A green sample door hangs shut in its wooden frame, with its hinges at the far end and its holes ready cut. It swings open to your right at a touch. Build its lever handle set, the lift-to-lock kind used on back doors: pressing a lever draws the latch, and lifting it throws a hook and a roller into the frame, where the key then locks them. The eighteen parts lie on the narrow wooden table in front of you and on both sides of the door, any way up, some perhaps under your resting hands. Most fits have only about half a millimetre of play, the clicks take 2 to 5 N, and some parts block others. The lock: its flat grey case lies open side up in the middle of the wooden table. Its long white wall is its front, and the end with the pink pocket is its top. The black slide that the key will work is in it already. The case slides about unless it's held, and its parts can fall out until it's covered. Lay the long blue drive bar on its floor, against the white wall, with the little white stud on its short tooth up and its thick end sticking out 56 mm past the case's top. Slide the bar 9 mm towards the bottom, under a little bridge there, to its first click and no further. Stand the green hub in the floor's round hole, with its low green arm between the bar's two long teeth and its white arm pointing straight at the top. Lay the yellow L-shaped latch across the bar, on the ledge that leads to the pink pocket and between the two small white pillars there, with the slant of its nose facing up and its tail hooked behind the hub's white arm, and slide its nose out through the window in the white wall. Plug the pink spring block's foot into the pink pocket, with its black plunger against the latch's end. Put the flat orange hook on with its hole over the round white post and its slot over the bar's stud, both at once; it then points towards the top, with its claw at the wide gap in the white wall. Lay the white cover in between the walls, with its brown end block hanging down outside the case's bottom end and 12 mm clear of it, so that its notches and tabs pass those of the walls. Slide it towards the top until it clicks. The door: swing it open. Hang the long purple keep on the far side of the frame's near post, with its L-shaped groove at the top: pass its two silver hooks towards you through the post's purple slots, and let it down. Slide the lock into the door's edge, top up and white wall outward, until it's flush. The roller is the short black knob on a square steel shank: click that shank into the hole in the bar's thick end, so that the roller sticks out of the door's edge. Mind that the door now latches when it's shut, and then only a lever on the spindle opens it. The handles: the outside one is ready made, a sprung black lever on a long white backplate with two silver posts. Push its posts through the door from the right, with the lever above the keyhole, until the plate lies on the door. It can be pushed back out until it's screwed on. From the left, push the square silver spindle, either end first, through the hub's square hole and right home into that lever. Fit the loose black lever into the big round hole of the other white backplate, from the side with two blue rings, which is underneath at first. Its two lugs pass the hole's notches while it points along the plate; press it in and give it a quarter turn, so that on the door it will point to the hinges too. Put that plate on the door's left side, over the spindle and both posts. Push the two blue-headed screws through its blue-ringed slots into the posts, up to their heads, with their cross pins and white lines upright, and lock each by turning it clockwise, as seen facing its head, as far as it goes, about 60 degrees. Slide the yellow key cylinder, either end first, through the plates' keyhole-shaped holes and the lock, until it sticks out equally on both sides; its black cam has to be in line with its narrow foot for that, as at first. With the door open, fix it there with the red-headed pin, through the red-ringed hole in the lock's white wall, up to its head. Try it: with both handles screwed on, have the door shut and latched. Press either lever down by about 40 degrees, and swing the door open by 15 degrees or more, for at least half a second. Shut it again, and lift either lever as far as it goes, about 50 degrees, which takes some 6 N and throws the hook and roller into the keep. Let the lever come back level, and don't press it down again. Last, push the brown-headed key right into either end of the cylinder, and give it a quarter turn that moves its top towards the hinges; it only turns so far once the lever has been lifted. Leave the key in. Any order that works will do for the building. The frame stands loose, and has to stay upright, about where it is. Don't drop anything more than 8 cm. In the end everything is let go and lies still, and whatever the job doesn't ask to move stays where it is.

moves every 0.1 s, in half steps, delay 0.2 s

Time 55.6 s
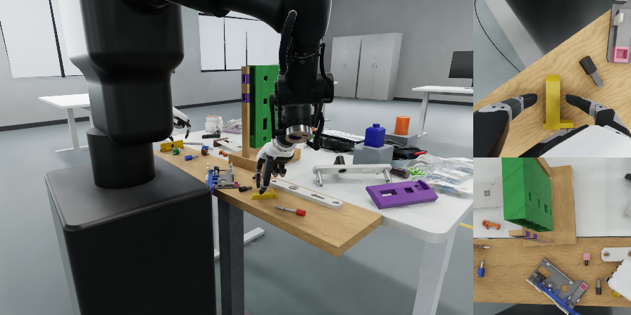C517 R516579433475597497487500599033e527483364 L442571541514597480585499553049e381469545

L489514491500496500500
L492512491
L493510492500498500500
L493512492
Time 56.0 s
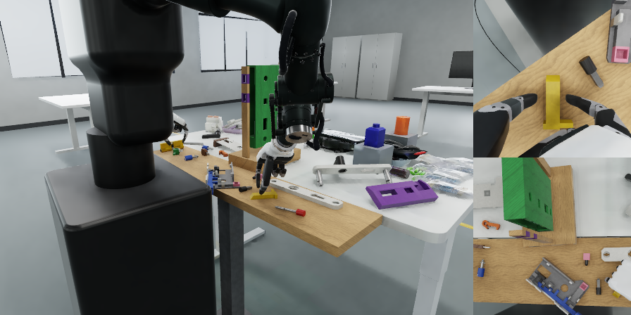C517 R516579433475597497487500599033e527483364 L440574539514597480583499555049e379472544

L493512492500496500500e486516492
L497506495e485512490
L495504496
hold
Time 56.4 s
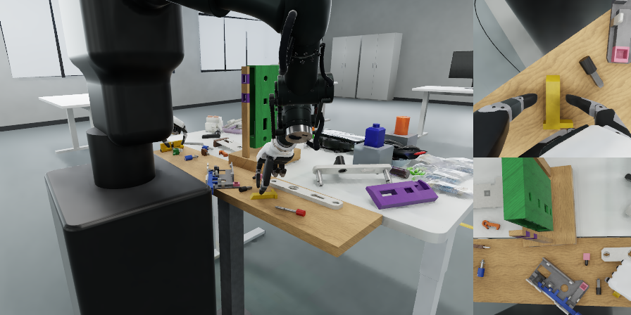C517 R516579433475597497487500599033e527483364 L439576537515597480582499557049e378474544

hold
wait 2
L501504498
L501510498
L500514500
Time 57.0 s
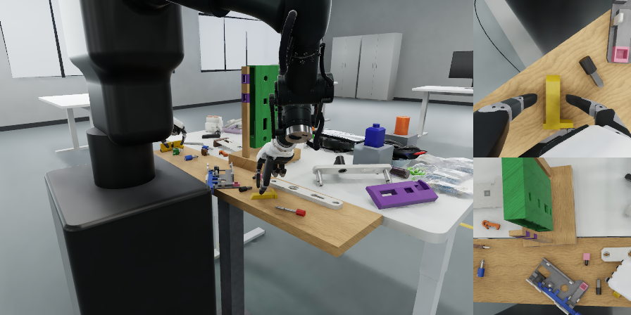C517 R516579433475597497487500599033e527483364 L439576537515597480582499557049e378475543

L501516498
L501512498e487516490
L500510497e483516489
L497514498
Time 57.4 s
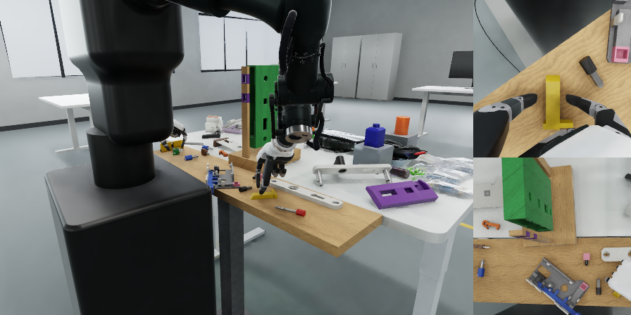C517 R516579433475597497487500599033e527483364 L439578537515597480582499557049e378477543

L498516496
L501508498
hold
Le491504495
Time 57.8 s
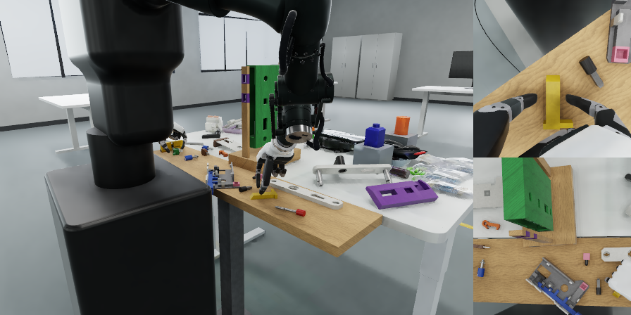C517 R516579433475597497487500599033e527483364 L439581537515597480582499557049e376480541

Le491504495
hold
hold
hold
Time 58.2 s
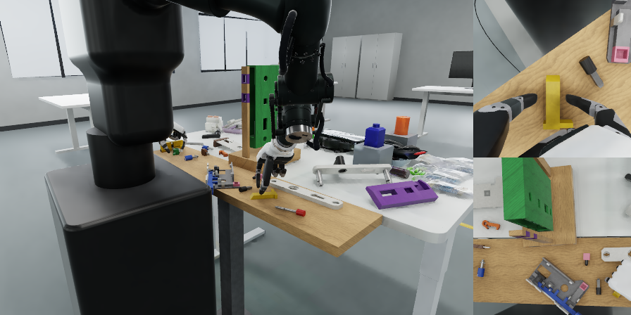C517 R516579433475597497487500599033e527483364 L439581537515597480582499557049e376481541

hold
hold
hold
L498502499500502500460
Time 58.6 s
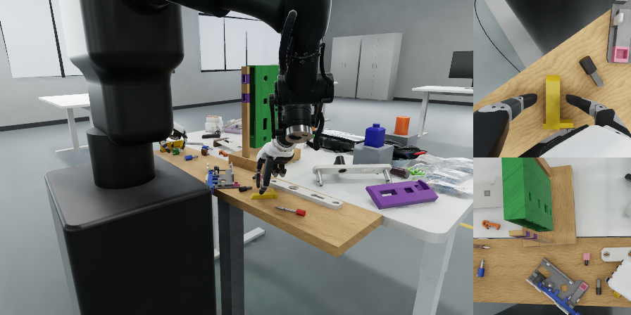C517 R516579433475597497487500599033e527483364 L439581537515597480582499557049e376481541

L500500500500502500460
L500500500500500500482
L500500500500500500482
L500500500500500500482
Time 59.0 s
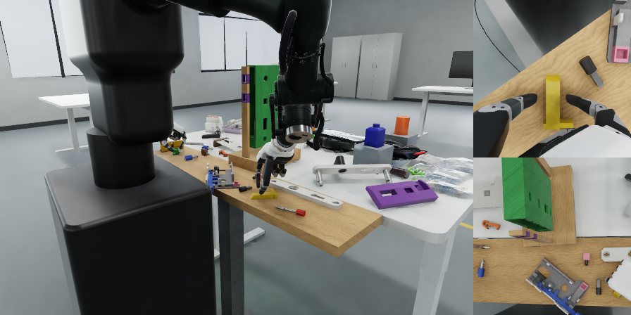C517 R516579433475597497487500599033e527483364 L439581537515597480583499556023e375480541

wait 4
L505470494500504500490
L510438487500508500490
L528440471501518498490
L539460454501524498490
L538472451500524500490
L540476450498526499490
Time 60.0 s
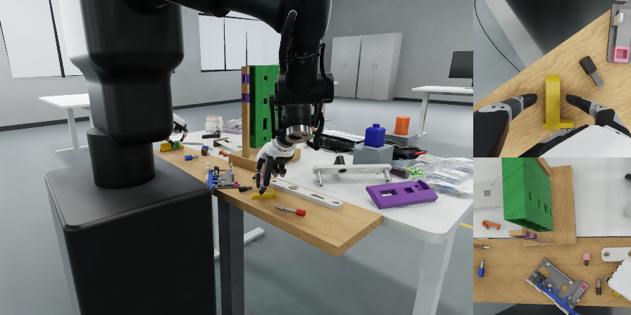C517 R516579433475597497487500599033e527483364 L442572532512597479587500549023e375475542

L542478447498528499490
L538482451500526500490
L540484450501526498490
L545488443500528497490e519526502
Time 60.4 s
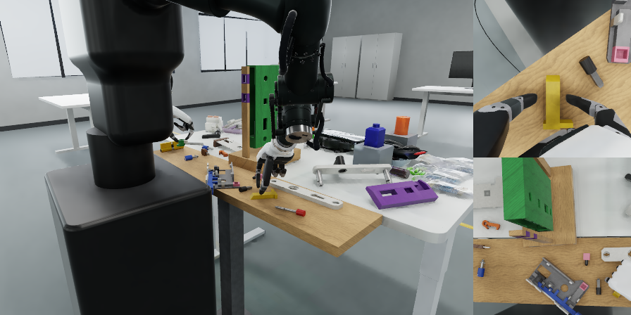C517 R516579433475597497487500599033e527483364 L449568522507597476595501532023e377476543

L540490450498526499490e519526502
L537492450498524499490
L542494444500528500490
L540494450500526497490
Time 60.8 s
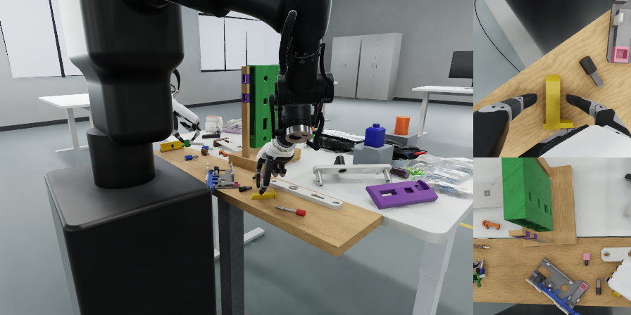C517 R516579433475597497487500599034e527483364 L457566511503597475599501514023e381480543

L540494453500526497490
L541498448500528500490
L538498451500524500490
L538500451501524498490
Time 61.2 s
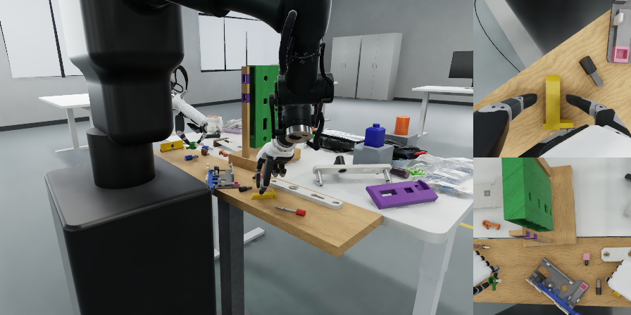C517 R516579433475597497487500599034e527483364 L464566500498597474600501495023e389485544

L542502447500528500490
L538500451500526500490
L539500454501526498490
L542504447501528498490
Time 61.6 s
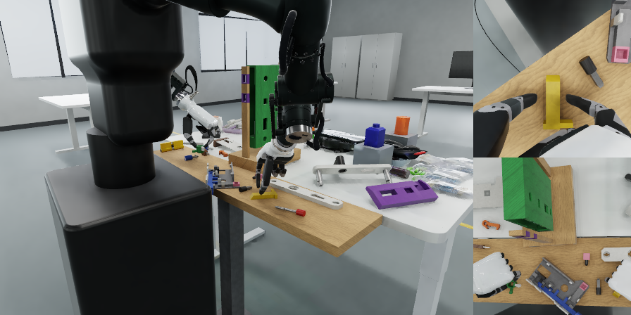C517 R516579433475597497487500599034e527483364 L471566490493596474597501477023e400490544

L539502454500524500490
L537506453500524500490
L541510448500528500490
L537508453501526498490
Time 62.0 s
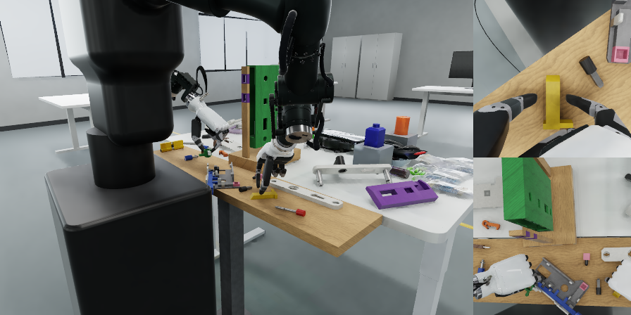C517 R516579433475597497487500599034e527483364 L479567479489596476592501460023e411494541

L537510460501522498490
L531514461500520500490
L529512467501518498490
L523510475501516498490
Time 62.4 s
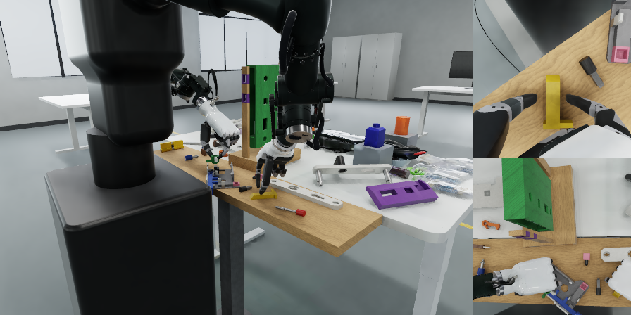C517 R516579433475597497487500599034e527483364 L485569469485596477583500444023e423496537

L516506482501510498490
L512510491502506501490
L508516496
L506516499
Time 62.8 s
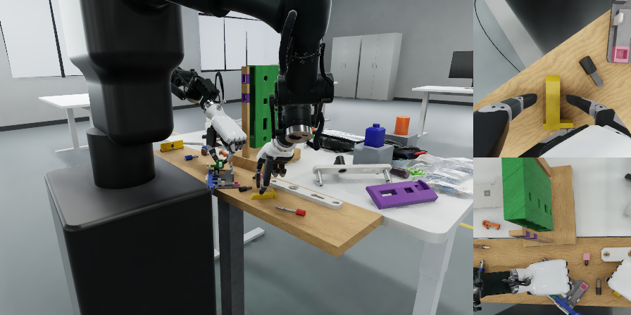C517 R516579433475597497487500599034e527483364 L489571464483596479578500437023e430497533

L503514500
L500516497500502500490
L501516496
L501516496500502500490
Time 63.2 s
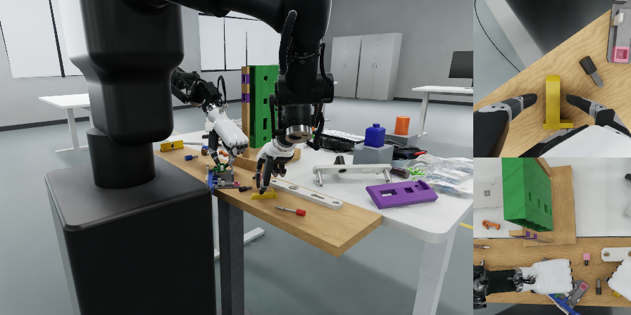C517 R516579433475597497487500599034e527483364 L490573464482596479577501436023e431498532

L501510498
L500504500
hold
hold
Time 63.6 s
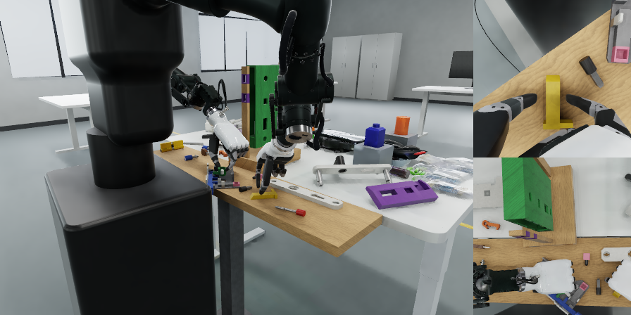C517 R516579433475597497487500599034e527483364 L490576463482596479576500435023e432499530

hold
L500506500
L502512501498498499490
L499514502
L499514502497498500490
L499514502
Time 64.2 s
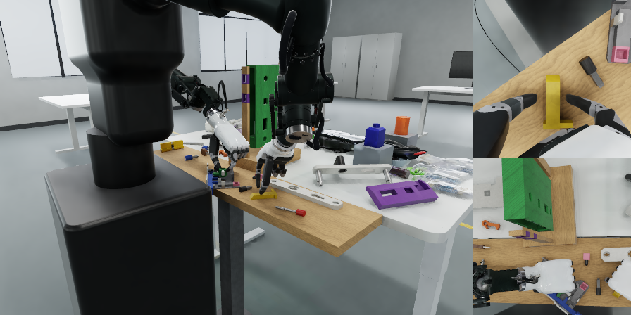C517 R516579433475597497487500599034e527483364 L491577463483596479577499436023e432500530

L499512502
L498508499
L500506500
L500506500
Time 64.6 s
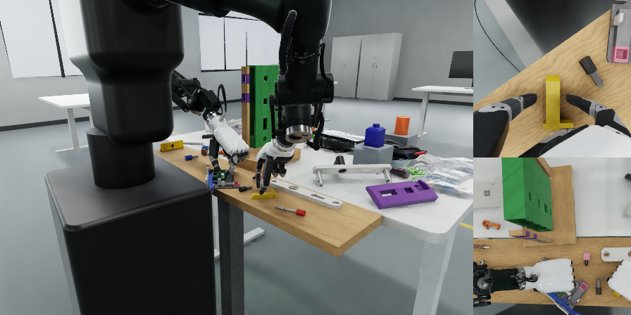C517 R516579433475597497487500599034e527483364 L491579463483596478577499437023e431501529

L499506502
L498506499
L500506500
L500506500
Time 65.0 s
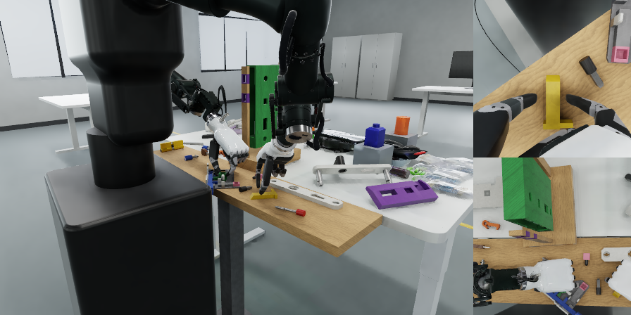C517 R516579433475597497487500599034e527483364 L491580463483596478577499436023e431501529

L499506502
L499506502
L499506502
L499504502
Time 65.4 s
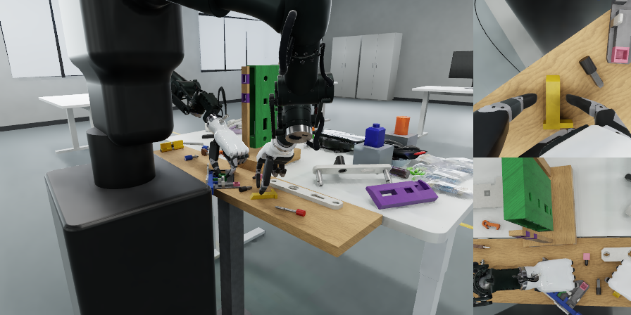C517 R516579433475597497487500599034e527483364 L491581463483596478577499436023e431502529

L500500500
hold
hold
hold
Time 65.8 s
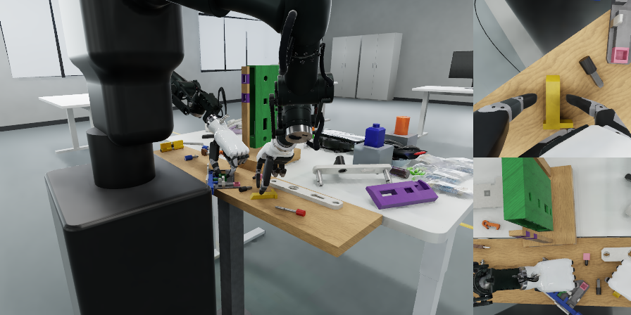C517 R516579433475597497487500599034e527483364 L491581463483596477577499436023e431502529

L500500500500500500514
L500500500500500500514
L500500500500500500513
L500500500500500500505
hold
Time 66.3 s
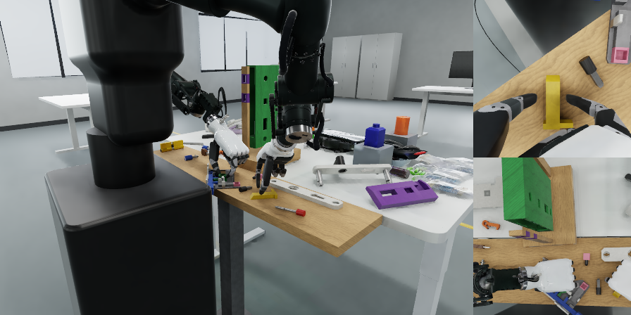C517 R516579433475597497487500599034e527483364 L491581463483596478577499436025e431502529

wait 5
R500504500
R497510500
R497512500
R496514499
R497512498
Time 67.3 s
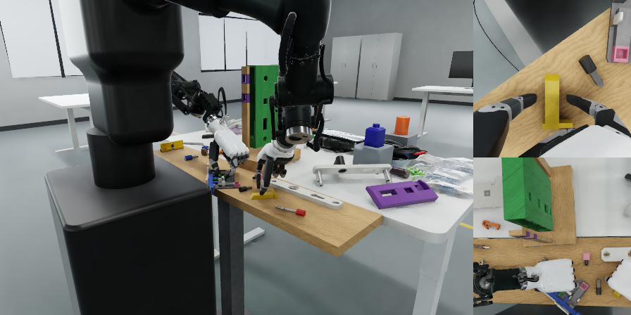C517 R516580433475597497487500599034e526483364 L491581463483596478577499436026e431502529

R495512496
R497512498
R496512499502498501500
R496512499
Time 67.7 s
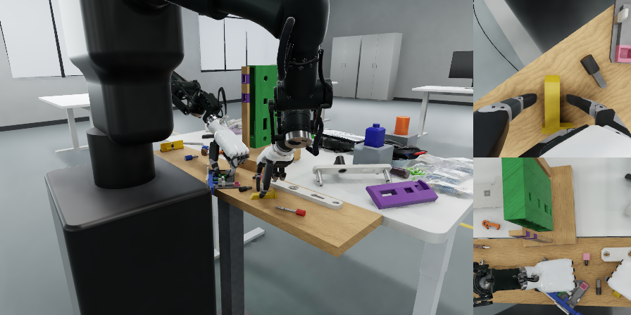C517 R516582433475597497487500599034e526485365 L491581463483596478577499436026e431502529

R495512496
R497508498
R497504498
hold
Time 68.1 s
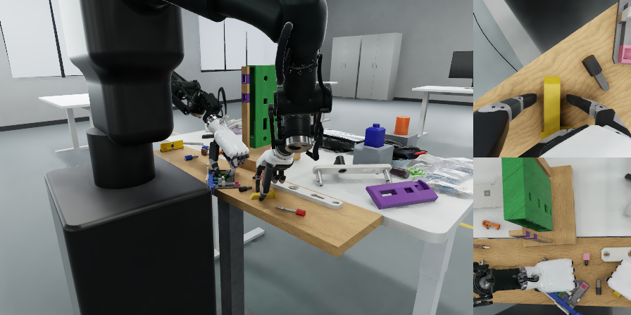C517 R516584433475597498486499599034e526486365 L491581463483596478577499436026e431502529

hold
hold
hold
R500500500
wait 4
R500500500500500500464
R500500500500500500464
R500500500500500500488
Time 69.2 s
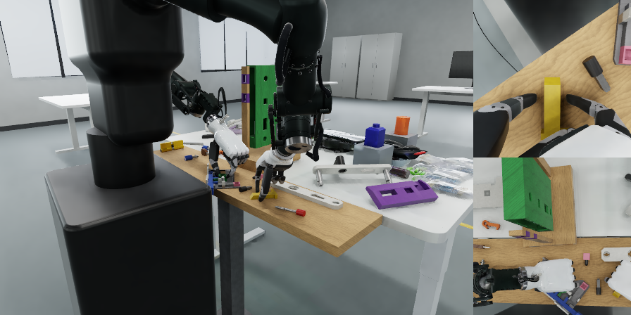C517 R516584433474597498486499599026e526486365 L491581463483596478577499436026e431502529

R500500500500500500488
R500500500500500500488
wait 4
R499472504 L500488500
R498446509 L500476500
R504476518501504498490 L490456497498502499509
R504520521 L476444491497504498509
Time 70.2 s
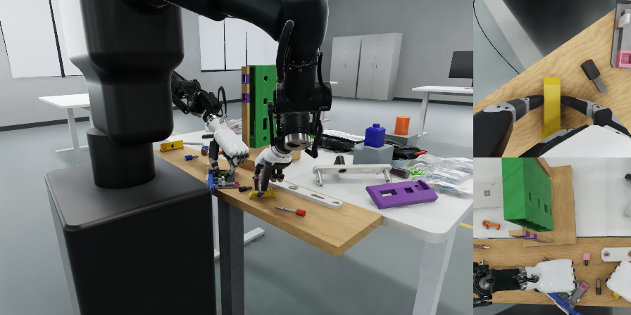C517 R515581434474596497486499599017e526486365 L491580463483596477577499436026e431501529

R494526513 L465452516500502500507
R492510507 L458466541504500501500
L459476552506498502500
L470486558506494505500
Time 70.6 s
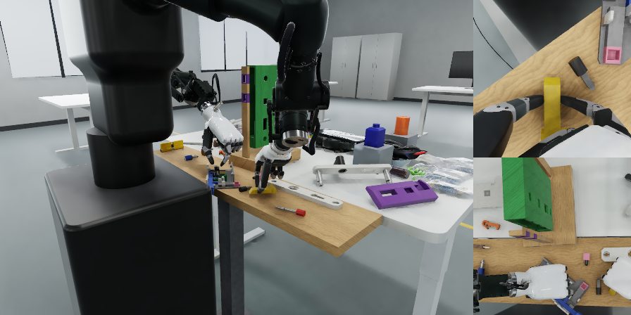C517 R515582437474597498488499599017e527486366 L485570464483596477576498435032e427497535

L481494569507490508500
L487498574508490509500
L492498549505494507500
L494498549505492507500
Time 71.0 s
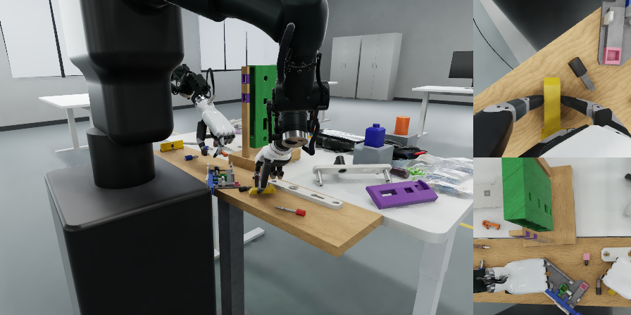C517 R515582437474597498488499599017e526486366 L480568477480596481579504439032e420491541

L495500565504486508500
L497500579505484509500
L496500553502490507500
L503500551499486504500
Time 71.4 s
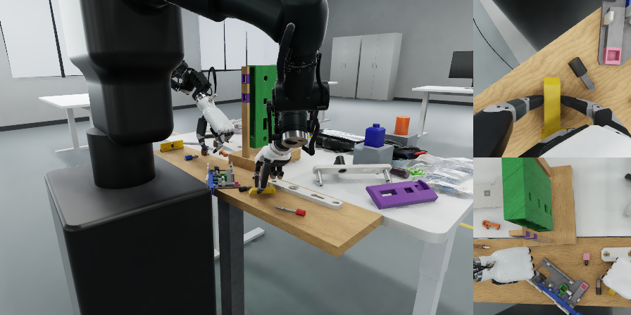C517 R515582437474597498488499599017e526486366 L478568488476595482583510445032e417487544

L506500563498480503500
L507502579499476504500
L502504550499486504500
L506508548498482499500
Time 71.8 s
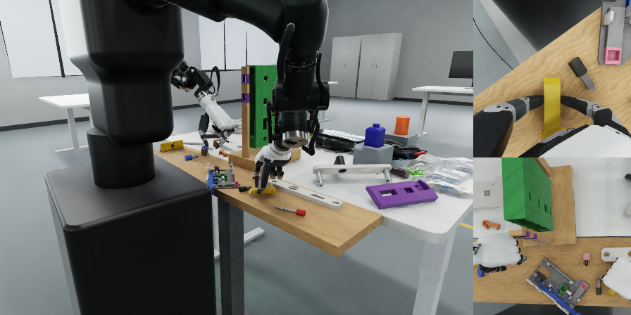C517 R515582437474597498488499599017e526486366 L479567500476595479589513455032e413484545

L514510557497476495500
L512514566498474496500
L510520561498474496500
L510524564498472493500
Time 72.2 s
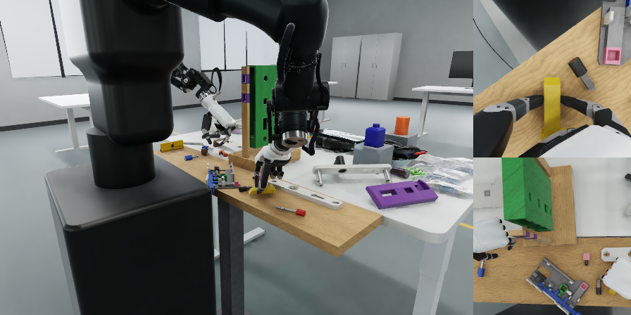C517 R515582437474597498488499599017e526486366 L482568511481595474594511468032e410484546

L507524556499476494500
L502526555501476496500
L500526558504474495500
L498528557504474495500
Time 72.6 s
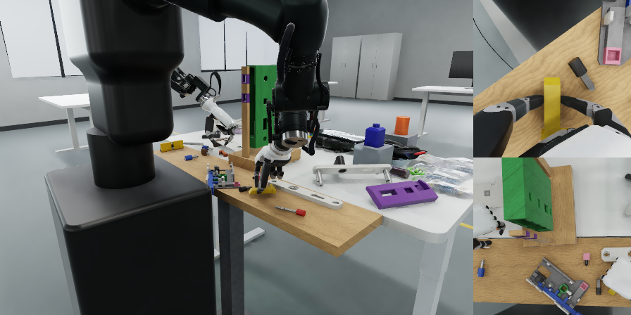C517 R515582437474597498488499599017e526486366 L485572523490595471599506485032e407486545

L496516530501486498500
L493514525501490498500e500500500
L495514526501488498500
L494514533504488501500
